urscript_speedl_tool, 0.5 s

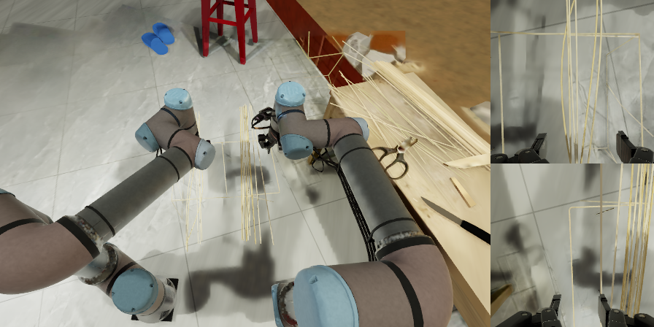R 114 747 567, -2 99 17, -100 -1 -5, 44. L -192 808 560, 0 100 0, -100 0 -9, 77. Camera 1043, 0 83 56, 100 0 0

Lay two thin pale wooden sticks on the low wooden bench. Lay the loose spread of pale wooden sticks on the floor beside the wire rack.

speedl(in_tool([-0.018, 0.046, 0.054, 0.00, 0.15, -0.02]), a=5) # right
rq_move(128) # right
speedl(in_tool([-0.001, -0.001, 0.001, 0.00, 0.00, 0.00]), a=5) # left
rq_move(29) # left
